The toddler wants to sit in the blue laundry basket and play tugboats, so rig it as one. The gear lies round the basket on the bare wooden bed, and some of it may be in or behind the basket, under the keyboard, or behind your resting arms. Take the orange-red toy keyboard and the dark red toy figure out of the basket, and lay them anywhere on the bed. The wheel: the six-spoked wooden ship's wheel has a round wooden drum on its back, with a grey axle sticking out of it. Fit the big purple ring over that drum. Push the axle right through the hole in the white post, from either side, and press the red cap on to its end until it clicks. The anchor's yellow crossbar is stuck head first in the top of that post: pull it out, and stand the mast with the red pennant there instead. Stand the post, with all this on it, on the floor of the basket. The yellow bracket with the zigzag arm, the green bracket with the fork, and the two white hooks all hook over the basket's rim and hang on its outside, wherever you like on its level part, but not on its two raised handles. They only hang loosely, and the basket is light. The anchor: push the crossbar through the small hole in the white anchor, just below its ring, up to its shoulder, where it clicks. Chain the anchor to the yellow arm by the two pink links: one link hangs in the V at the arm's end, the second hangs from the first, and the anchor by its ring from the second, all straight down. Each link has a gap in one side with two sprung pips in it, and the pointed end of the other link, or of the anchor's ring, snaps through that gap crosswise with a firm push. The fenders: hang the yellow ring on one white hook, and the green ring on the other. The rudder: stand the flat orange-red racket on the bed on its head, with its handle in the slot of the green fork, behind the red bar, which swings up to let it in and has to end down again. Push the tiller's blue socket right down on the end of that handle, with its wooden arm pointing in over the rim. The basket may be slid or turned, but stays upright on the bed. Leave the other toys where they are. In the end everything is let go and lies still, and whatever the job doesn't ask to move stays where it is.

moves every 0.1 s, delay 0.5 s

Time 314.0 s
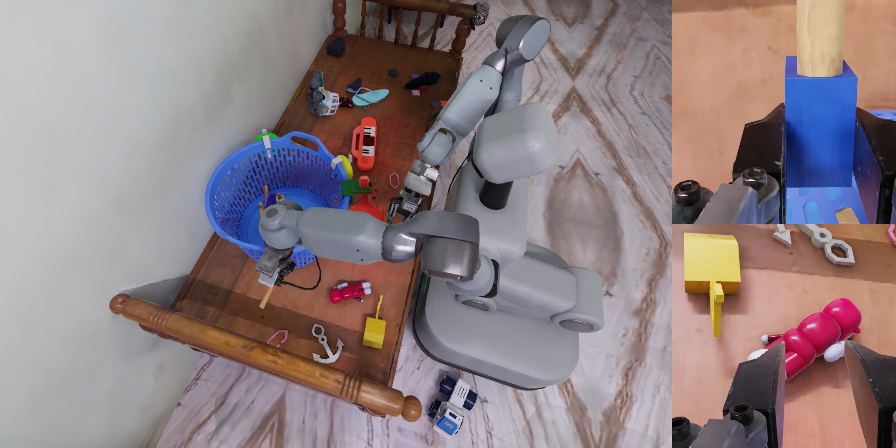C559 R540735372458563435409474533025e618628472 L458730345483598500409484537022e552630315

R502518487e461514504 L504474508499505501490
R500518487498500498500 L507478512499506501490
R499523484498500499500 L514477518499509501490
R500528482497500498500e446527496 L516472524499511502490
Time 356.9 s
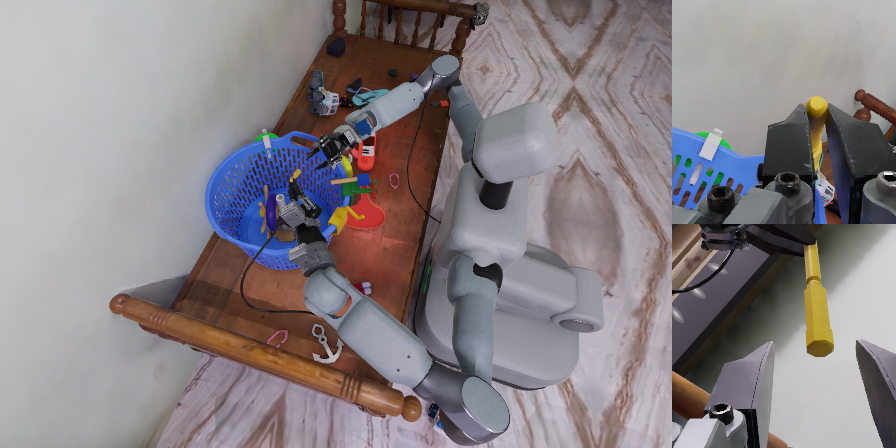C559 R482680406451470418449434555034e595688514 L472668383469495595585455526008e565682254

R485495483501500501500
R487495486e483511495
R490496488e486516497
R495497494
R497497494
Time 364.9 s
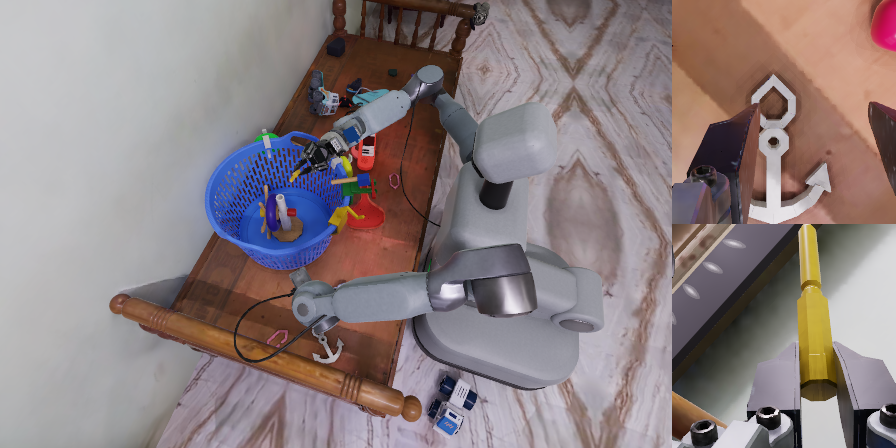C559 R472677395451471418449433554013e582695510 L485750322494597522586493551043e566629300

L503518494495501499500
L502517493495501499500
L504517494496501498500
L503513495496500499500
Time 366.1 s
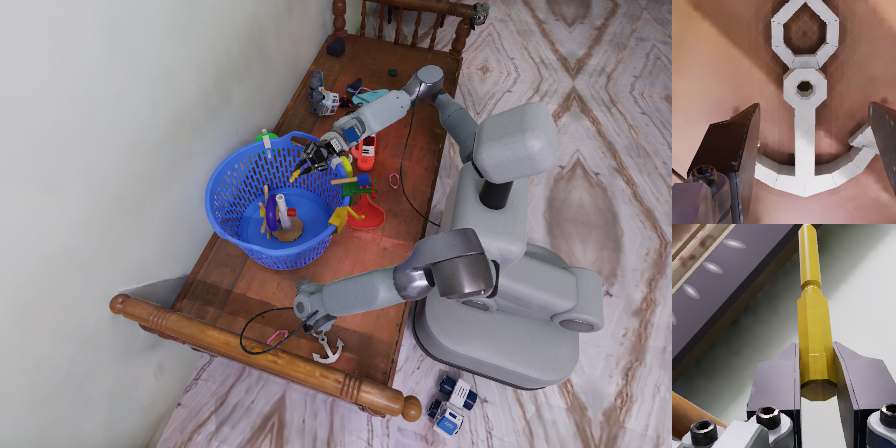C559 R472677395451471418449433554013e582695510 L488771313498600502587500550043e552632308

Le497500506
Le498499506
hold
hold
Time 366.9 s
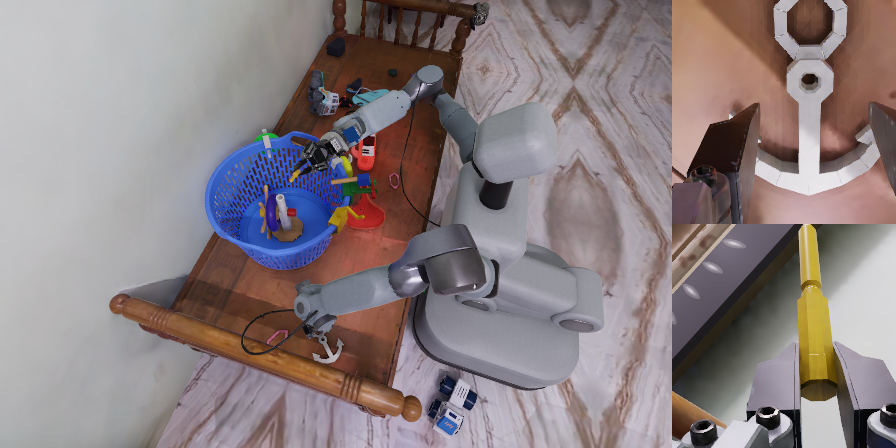C559 R472677395451471418449433554013e582695510 L488773312499600501587501549043e550632309

L501512498
L503523496499500499500
L506529496
L505526498
L505521499
L503512501
L502510501e496506492
L501510501e496507491
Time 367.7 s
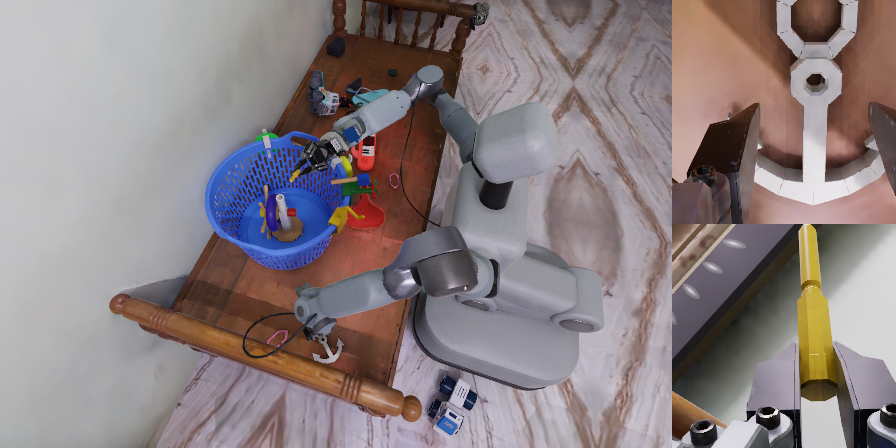C559 R472677395451471418449433554013e582695510 L488781310499600500587501550043e547635309

L501510500
L501509501
L500508500
L500508501
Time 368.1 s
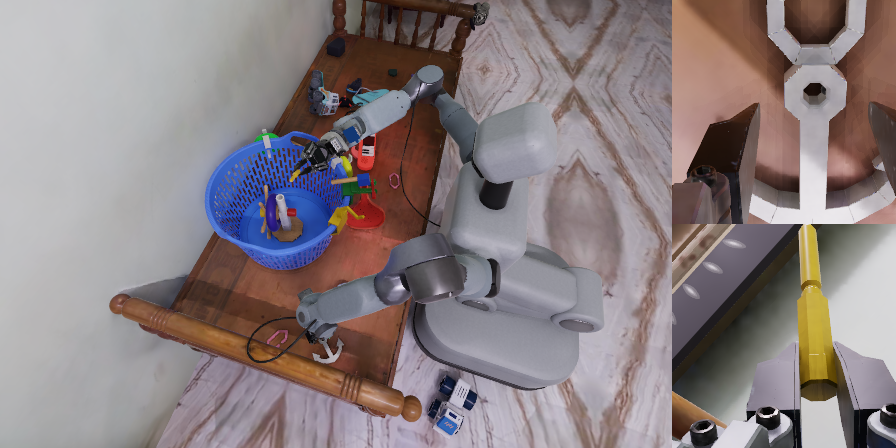C559 R472677395451471418449433554013e582695510 L489787310500600500587500550043e542638307

L500508501
L500506501
L500503501
hold
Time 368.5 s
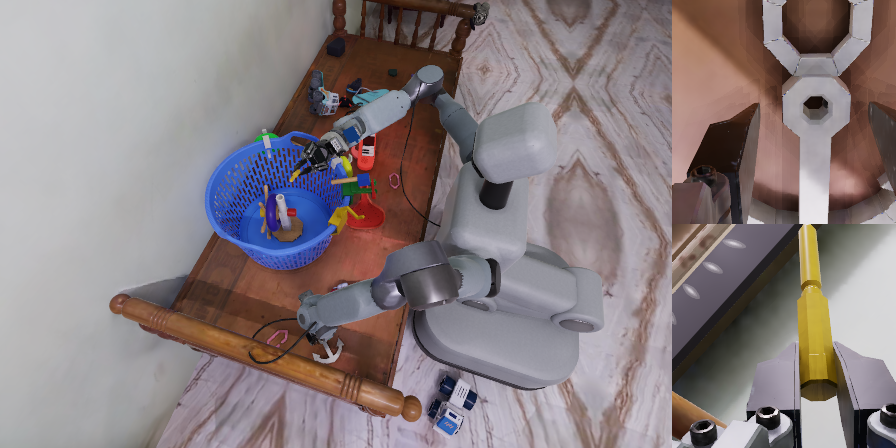C559 R472677395451471418449433554013e582695510 L489791310500600500587500550043e540640305

L499501501500500500460
L499501500500500500460
L500500500500500500469
L500500500500500500473
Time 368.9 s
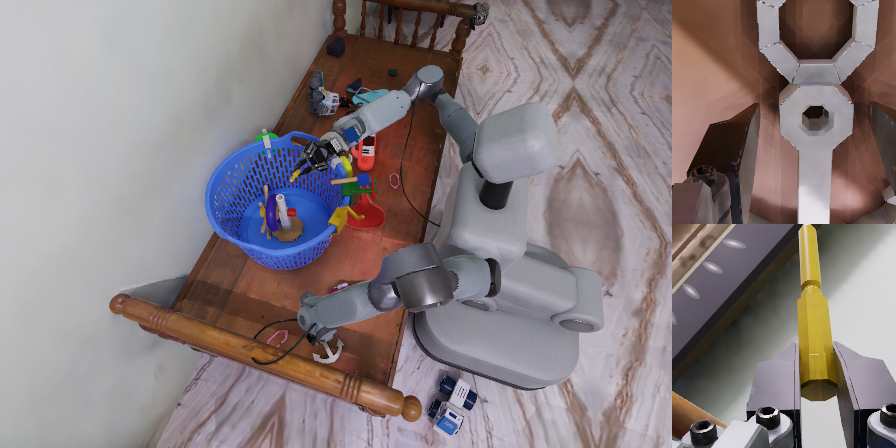C559 R472677395451471418449433554013e582695510 L490793310500600500587500550043e539641305

L500500500500500500473
L500500500500500500473
hold
hold
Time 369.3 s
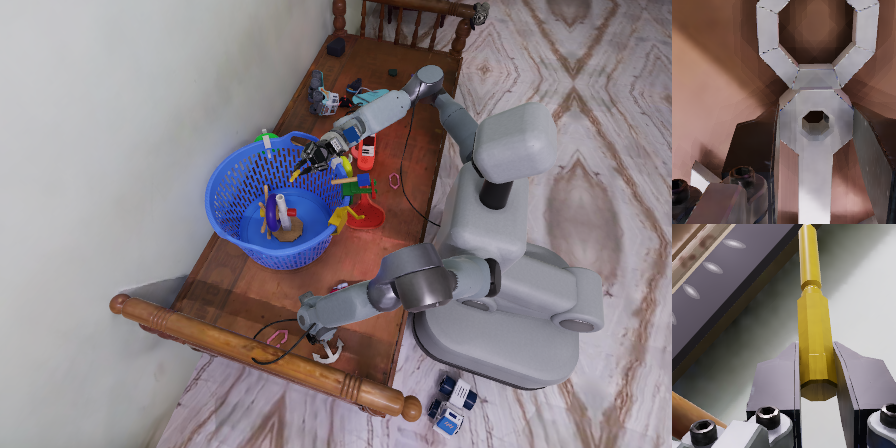C559 R472677395451471418449433554013e583696510 L489793310500600500587500549027e540641305

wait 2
R505507512500498498490 L500485500
R510515524500497496490 L500470501
R506516528500499496490 L498470500500501502490
R507516526500498496490 L499472507502504503490
R510517527500497495490e519516509 L502470514504506503490
R508519532500498495490e521519509 L499467517505507504490e529487490
R509517532500497495490 L500469519506508504490e528490487
R510517532500497495490 L500471524507509504490
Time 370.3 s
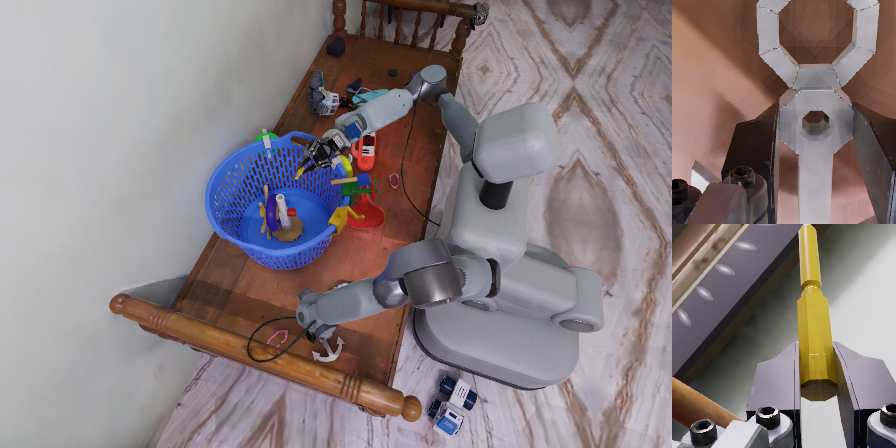C559 R475681401453473416445435552013e588698513 L489784310499600500587500549027e545637305

R508516532500498495490 L500472525507510505490
R508511516500498496490 L500472524506510505490
R508504502500498497490e507507502 L500471524506510505490
R510501494501498497490e506507502 L499472524507509505490e521499485
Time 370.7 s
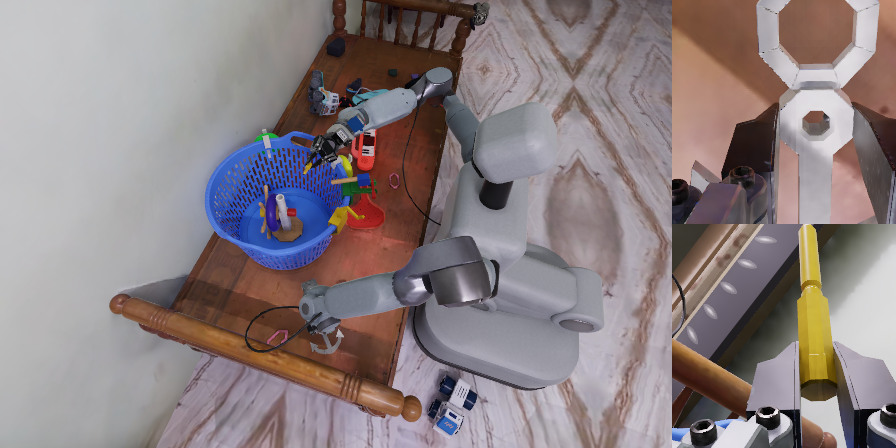C559 R480688412457477413437439548013e595702516 L489772317495600508592501540027e555632303

R506499497 L500472524507509504490e520502482
R503499500 L500472525507510504490
R500501501 L498471524507510505490
L498471523507509506490
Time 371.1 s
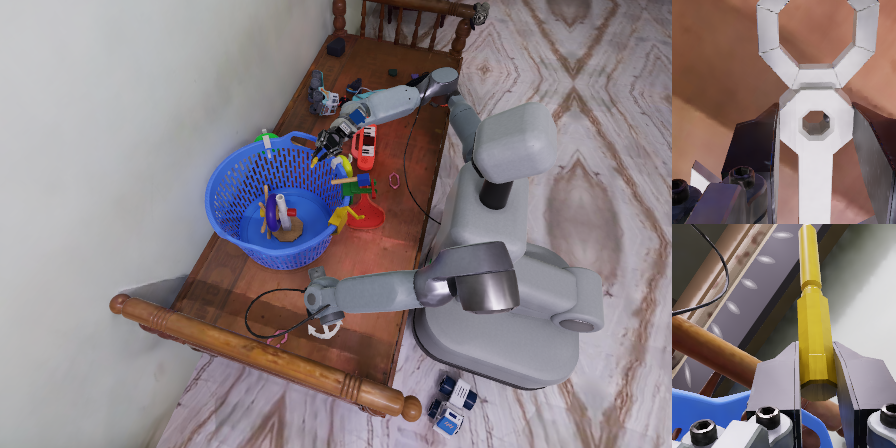C559 R484693418459480411432443545013e600703518 L489761327491598518596504527027e564630299

L499471523507509506490
L500472523506510505490
L499472523506510505490
L498470524507509505490e506508484
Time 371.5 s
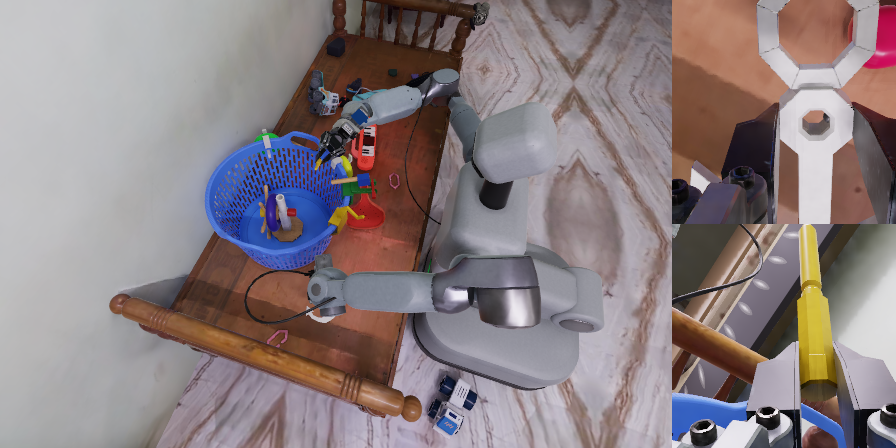C559 R486692417459480411431443544013e601705518 L489750337489595529599507514027e571630294

L498471523507509505490e504510483
L498471524507510505490
L499470524507510505490
L498471523507509505490
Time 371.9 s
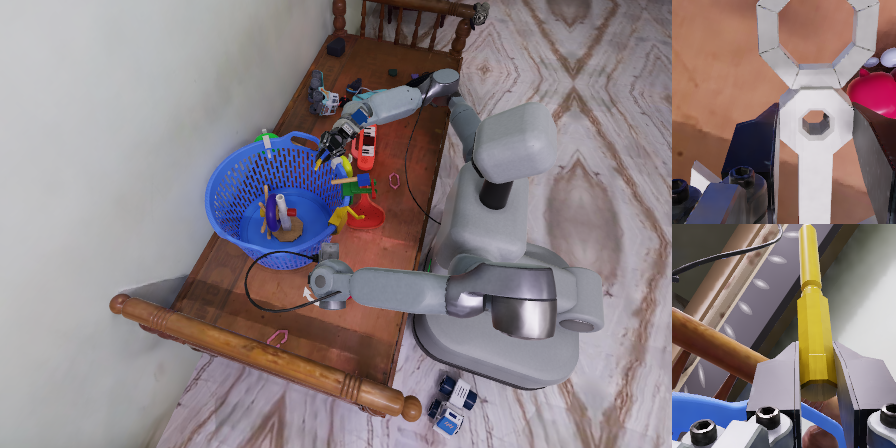C559 R486692417459480411430443544013e601705518 L489739347487591540599514501027e576631290

L498471523507509505490
L499470524507509505490
L499471523507509505490e494509489
L499472523507510505490e491510489
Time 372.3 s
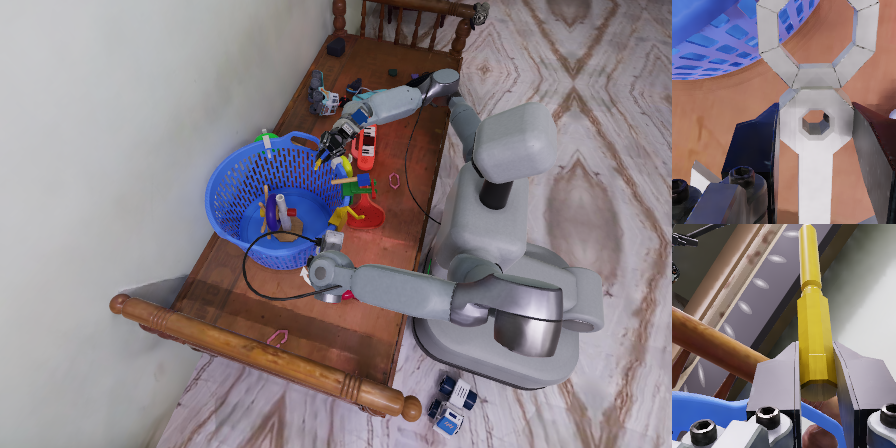C559 R486692418459481411431443544013e601705518 L489728356488585551597520489027e577634285

L499472524507510505490
L499472523506509505490
L499472523506509504490
L499472524507510504490
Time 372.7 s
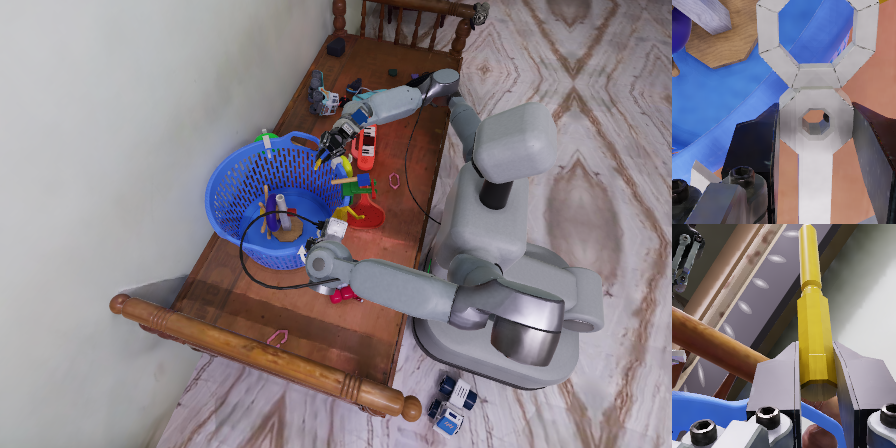C559 R486692418459481411431443544013e601705518 L488716366490579560593529479027e576636283

L499473523507509505490e485507497
L499473523507509505490e485507498
L500472524507510504490
L499474522506509504490
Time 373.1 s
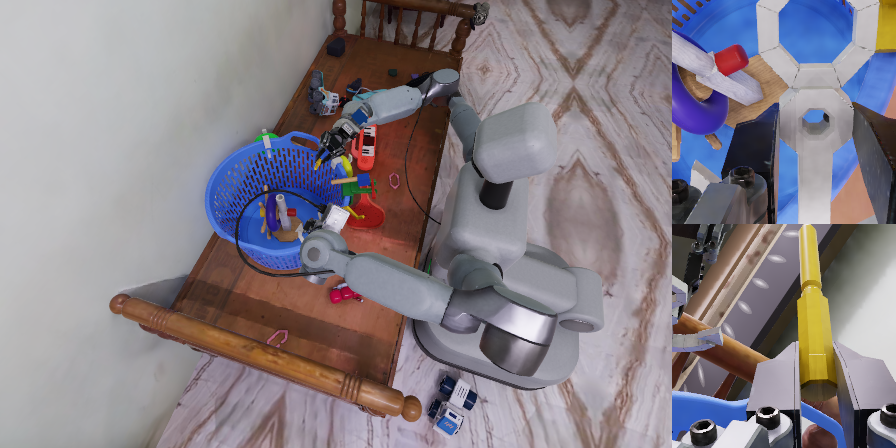C559 R486692418459481411431443544013e601705518 L488705376494572569588537469027e572639280

L498484513504505503490
L499487511503504502490
L500487511503504502490
L500487511503504502490
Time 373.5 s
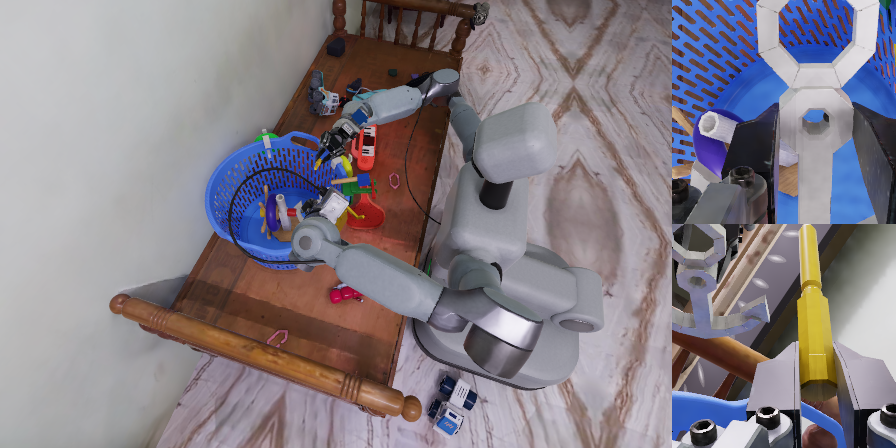C559 R486692418459481411431443544013e601705518 L489694386500565576580546461027e566641281

L500490509502504502490
L500492508502503501490
L500493507502502501490e494503500
L500494505501502501490
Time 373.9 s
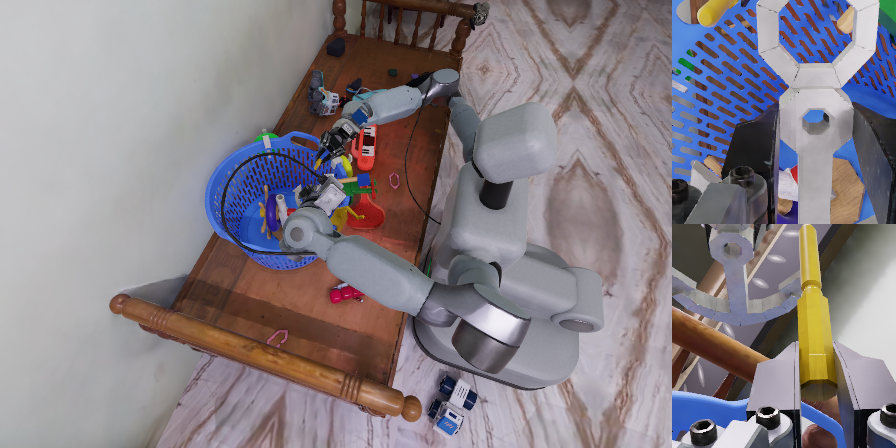C559 R486692418459481411431443544013e601705518 L488686392503560580575552458027e562641282

L500494505501502501490
L500494505501502501490
L500495505501502501490
L500497503
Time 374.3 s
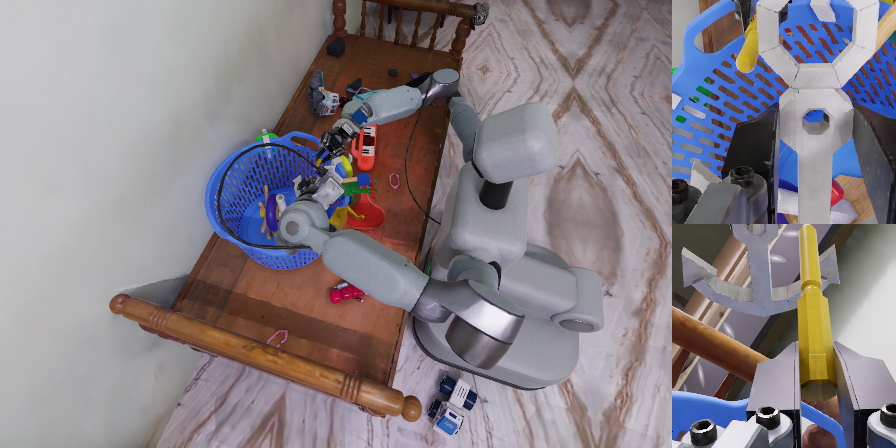C559 R486692418459481411431443544013e601705518 L488683395505558581572554457027e560641283

hold
hold
hold
R502501497
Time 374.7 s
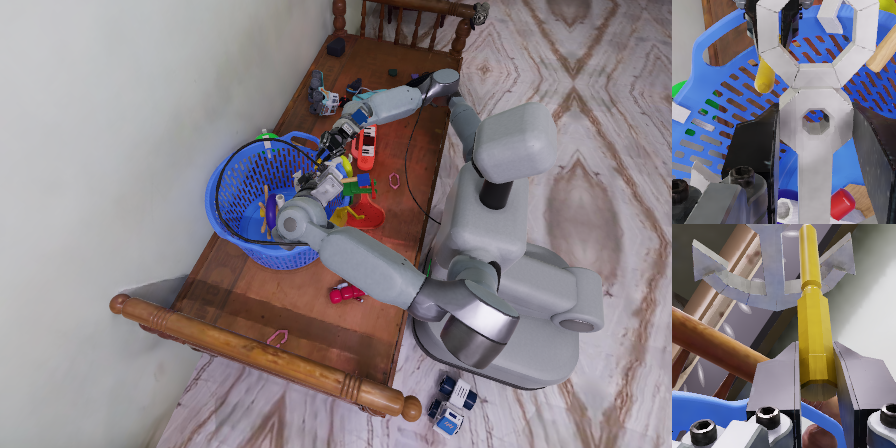C559 R486692418459481411431443544013e601705518 L488681396507557582570556456027e559642284

R505502494
R506502493
R506503492
R506503491501500500490
R505503492
R504501496
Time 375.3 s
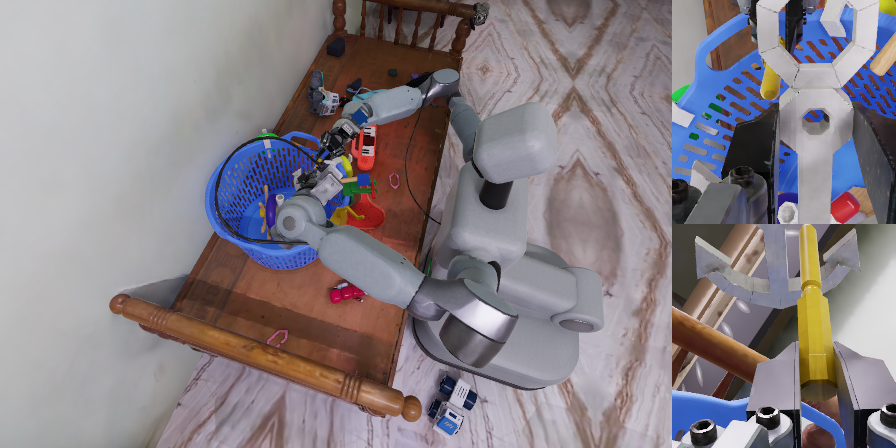C559 R486693417459480411431443545013e601705518 L488681396507557582570556456027e558641284

R502501498
R501499496
R500496492
R501495490
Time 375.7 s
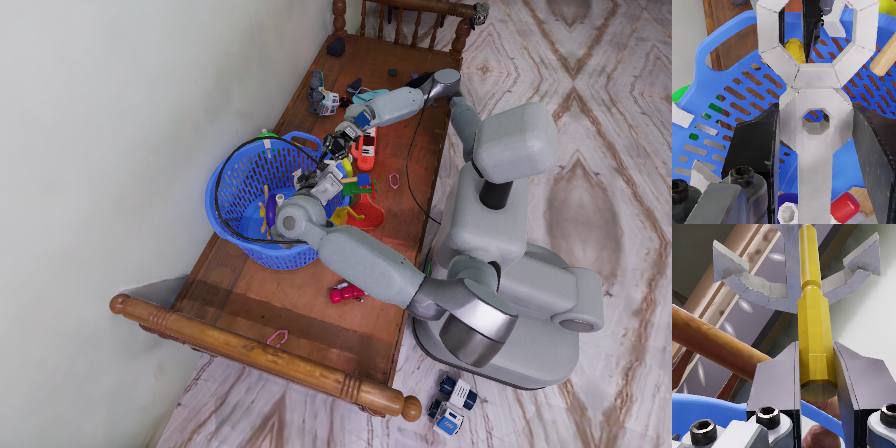C559 R488693414458481411431443544013e602705518 L488681396507557582570556456027e558641284

R501494489
R501493490
R501493489
R502494490 L502502501
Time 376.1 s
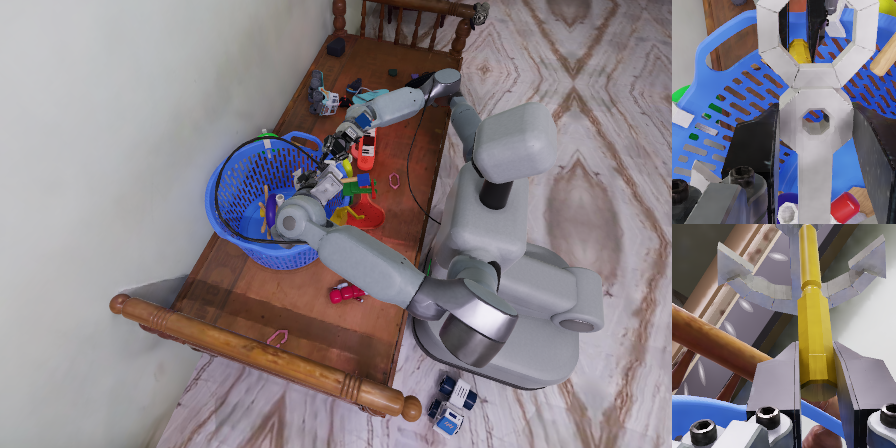C559 R488693414458481411431443545013e602705518 L488681397507557582570556456027e558641284

R501495491 L502502501
R500494490
R500493489
R501495492
